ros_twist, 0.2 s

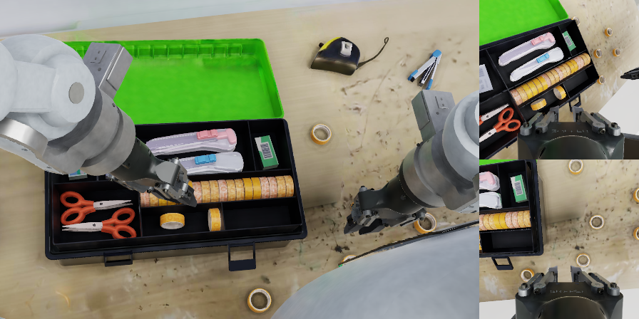R 214 -158 139, 2 14 -99, -20 -97 -14, 21. L 292 73 185, -14 -51 -85, -52 -69 50, 23. Camera 26 194 932, 37 -25 -90, -26 -95 16

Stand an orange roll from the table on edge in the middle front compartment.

right_twist: {linear: {x: -0.075, y: -0.125, z: -0.180}, angular: {x: -0.47, y: 0.09, z: -0.25}}
right_gripper: {position: 0.022}
left_twist: {linear: {x: 0.000, y: 0.016, z: -0.022}, angular: {x: 0.29, y: -0.33, z: -0.93}}
left_gripper: {position: 0.022}
